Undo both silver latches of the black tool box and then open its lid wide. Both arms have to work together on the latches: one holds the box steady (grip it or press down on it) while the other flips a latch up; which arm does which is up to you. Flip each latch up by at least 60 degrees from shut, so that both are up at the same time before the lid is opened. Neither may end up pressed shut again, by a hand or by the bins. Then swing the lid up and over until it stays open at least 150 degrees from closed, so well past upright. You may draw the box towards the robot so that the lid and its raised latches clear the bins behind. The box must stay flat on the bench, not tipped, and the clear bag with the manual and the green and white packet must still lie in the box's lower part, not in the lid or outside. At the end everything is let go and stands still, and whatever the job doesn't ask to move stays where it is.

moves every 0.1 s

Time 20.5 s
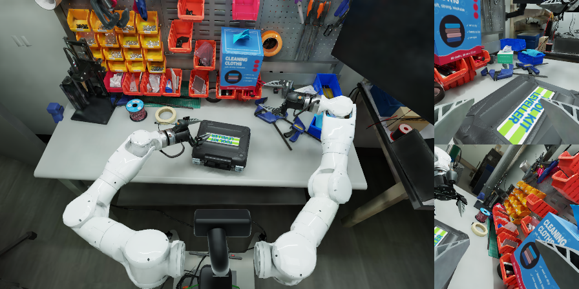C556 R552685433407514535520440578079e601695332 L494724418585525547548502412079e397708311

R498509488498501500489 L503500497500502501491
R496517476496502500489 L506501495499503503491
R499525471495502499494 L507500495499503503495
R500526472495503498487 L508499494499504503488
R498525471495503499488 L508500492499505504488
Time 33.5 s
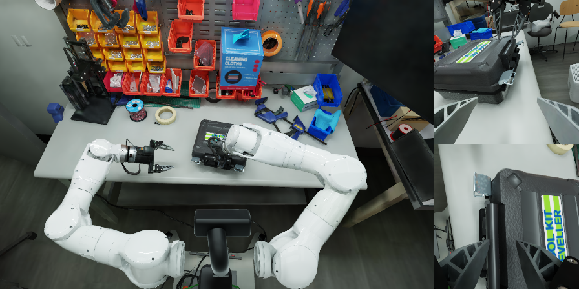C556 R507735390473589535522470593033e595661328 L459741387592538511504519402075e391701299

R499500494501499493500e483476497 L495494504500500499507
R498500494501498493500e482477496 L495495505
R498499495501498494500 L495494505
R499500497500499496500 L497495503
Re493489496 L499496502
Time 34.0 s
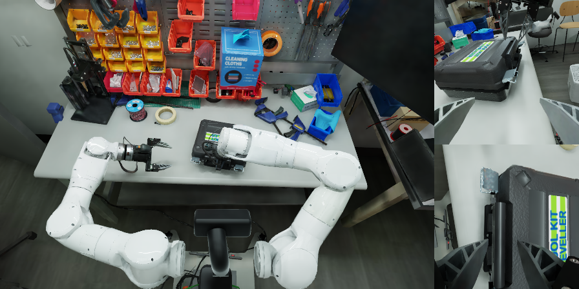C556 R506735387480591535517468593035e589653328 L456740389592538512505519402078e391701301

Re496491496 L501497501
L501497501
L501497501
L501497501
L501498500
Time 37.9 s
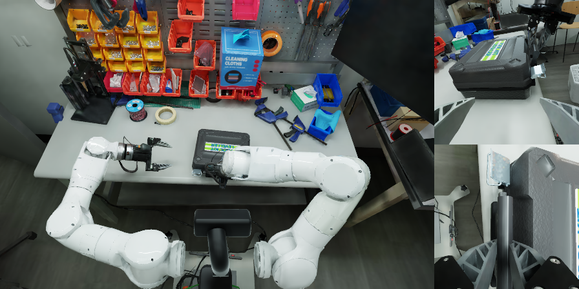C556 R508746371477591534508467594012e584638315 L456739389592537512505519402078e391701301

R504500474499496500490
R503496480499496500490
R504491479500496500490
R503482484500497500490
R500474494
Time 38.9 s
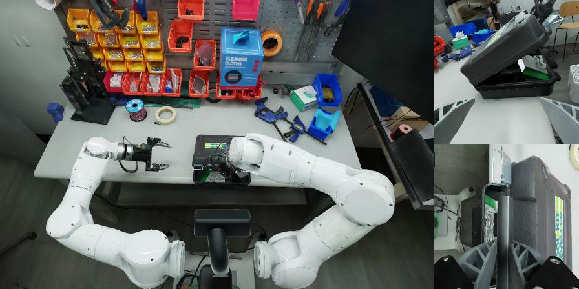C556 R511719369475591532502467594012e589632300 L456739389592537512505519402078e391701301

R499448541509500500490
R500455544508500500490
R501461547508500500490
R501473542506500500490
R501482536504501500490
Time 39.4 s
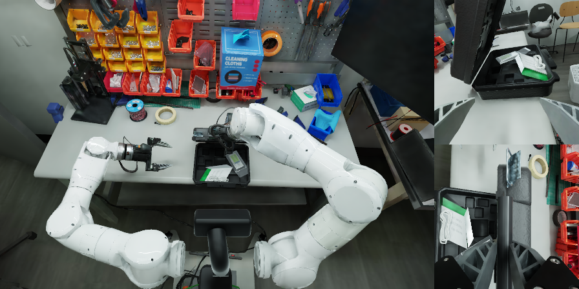C556 R511700390475586543502455590012e582630301 L456739389592537512505519402078e391701301

R501486534504501500490
R500491523
R500494523502500499490
R500494531504500499490
R501494536505500500490
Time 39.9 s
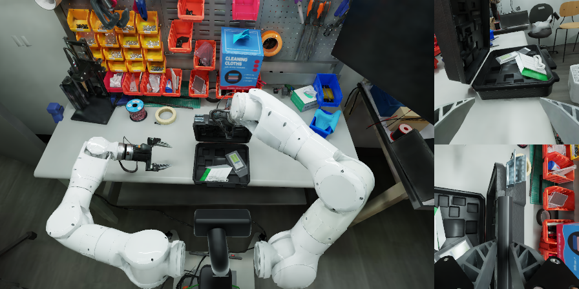C556 R511695405475583549502450586012e577631307 L456739389592537512505519402078e391701301

R500497523e496506514
R500500524502500500490
R500501531503500500490
R500502536504500500490
R500503524
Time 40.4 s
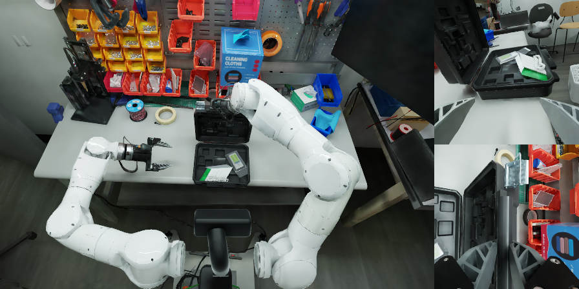C556 R512694420475580554502445583012e573634316 L456739389592537512505519402078e391701301

R500506524503500499490
R500509531505500499490
R500511535505500500490
R500508522
R500511522503500500490
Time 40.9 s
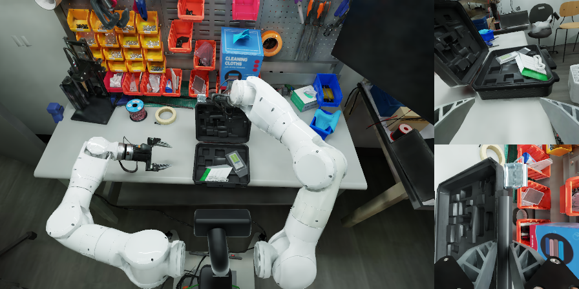C556 R512698434475577559502439579012e570639323 L456739389592537512505519402078e391701301

R500515528504500500490
R500518531505500500490
R500513521503500499490
R500515520503500499490e498516515
R499520525504500500490e498520517
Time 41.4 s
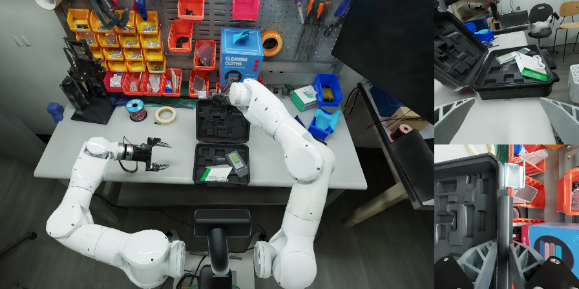C556 R512705447476572565501433575012e567646330 L456739389592537512505519402078e391701301

R500523529504500501490
R500515519
R500516519504500500490
R500522524505500499490
R500527527505500499493
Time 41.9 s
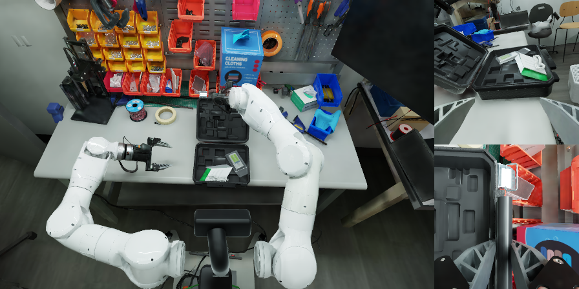C556 R512715460476567570502428569016e564655337 L456739389592537512505519402078e391701301

R500519518503500500492
R500521515502500500491
R500527519503500500490
R500530520503500499489
R500532517502500499490
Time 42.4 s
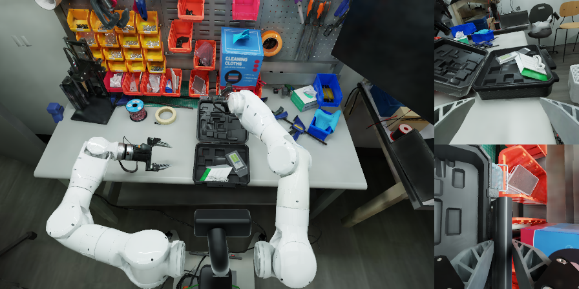C556 R513726469476563574502424565020e560666343 L456739389592537512505519402078e391701301

R500534516502500500490
R500527511
R500525508501500500490
R499523507
R499522506501500499490
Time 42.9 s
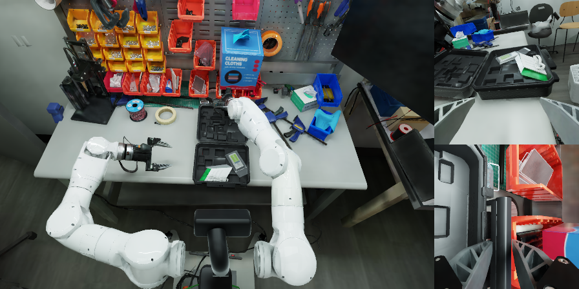C556 R513738475476561575502422563021e556677346 L456739389592537512505519402078e391701301

R499516504
R499513502
R499511502
R499510501501500500490
R499509501
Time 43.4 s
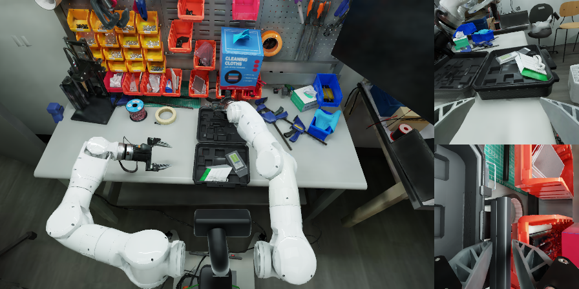C556 R513744476476560576502422562021e554682347 L456739389592537512505519402078e391701301

R499509501
R499509501
R499508501
R499506500
R499503500
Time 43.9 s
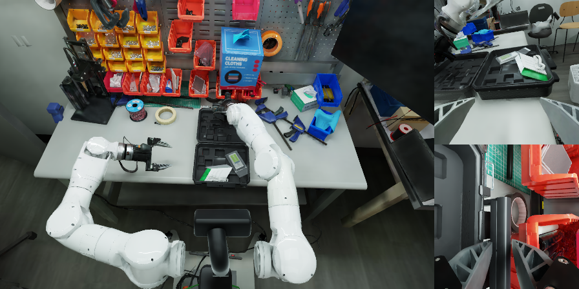C556 R513747477476560576502422562021e553685347 L456739389592537512505519402078e391701301

hold
hold
hold
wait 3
R499499500501500500514
R499499500501500500513
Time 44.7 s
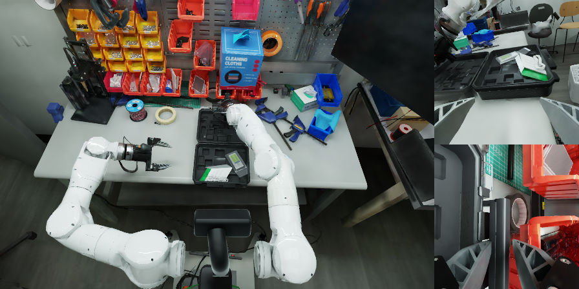C556 R513748477476560577501421562028e553685347 L456739389592537512505519402078e391701301

R500499500500500500509
R502498501
hold
hold
R502496496
R504493491
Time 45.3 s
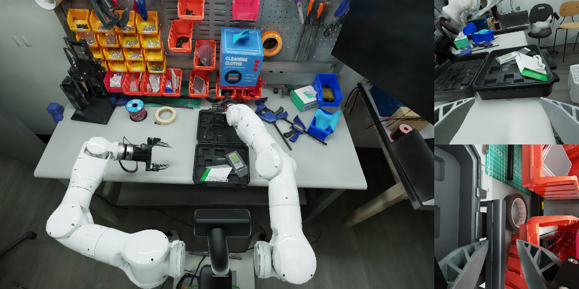C556 R513747476476560577501421561033e556682347 L456739389592537512505519402078e391701301

R507482481500500500511
R509474473500500501511
R510462471500500501526
R511457472500500500521
R507454478500499501526
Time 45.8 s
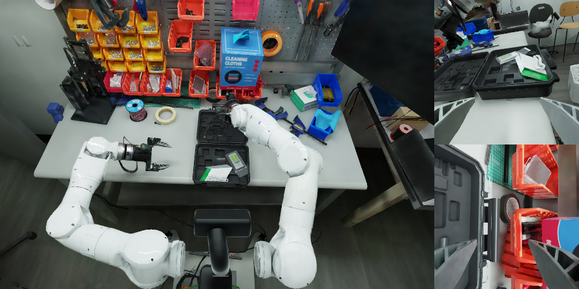C556 R517732463476560577501421562066e568663341 L456739389592537512505519402078e391701301

R505455484500500501517
R503473492500500500509
R499491496
R500503497e504503501
R500503498e504503501
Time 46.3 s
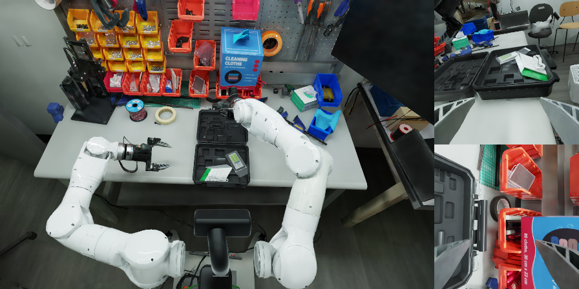C556 R518722460476559577501421561079e572657337 L456739389592537512505519402078e391701301

R500504498
R500504498
R499503499
R499502499
hold
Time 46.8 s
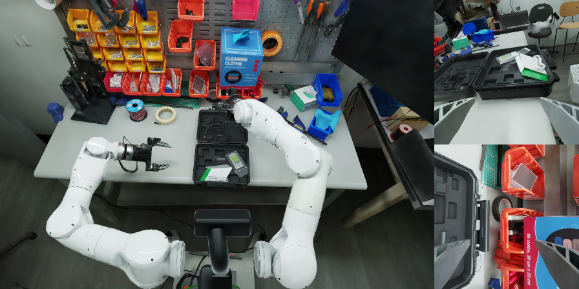C556 R518723460476560577501421562079e573657337 L456739389592537512505519402078e391701301

hold
hold
hold
hold
hold
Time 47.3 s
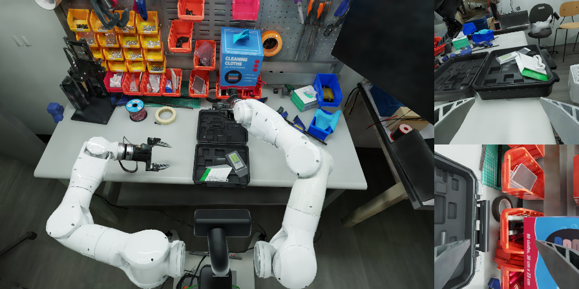C556 R518723460476560577501421562079e573658337 L456739389592537512505519402078e391701301

hold
hold
hold
hold
hold
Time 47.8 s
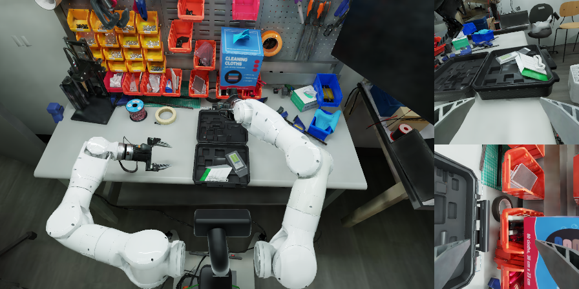C556 R518723460476560577501421562079e573658337 L456739389592537512505519402078e391701301

hold
hold
hold
hold
hold
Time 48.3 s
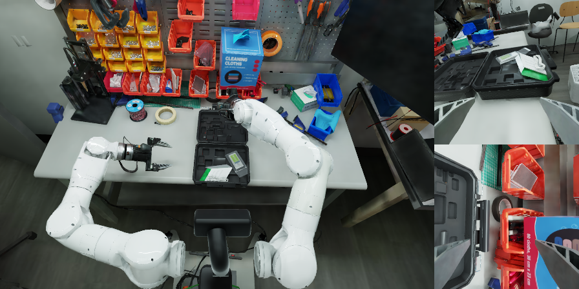C556 R518723460476560577501421562079e573658337 L456739389592537512505519402078e391701301

done
